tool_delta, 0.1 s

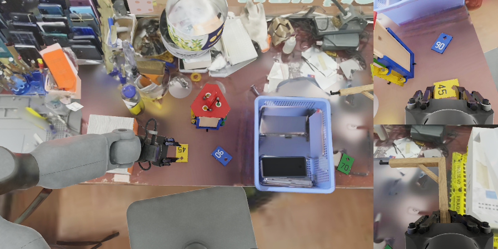R 667 1133 284, -9 84 54, 99 0 17, 18. L -29 1168 204, 52 85 12, -15 23 -96, 41. Camera 1228, 0 97 25, 100 0 0

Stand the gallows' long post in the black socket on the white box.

R525500468498502503482 L499507489506500509499
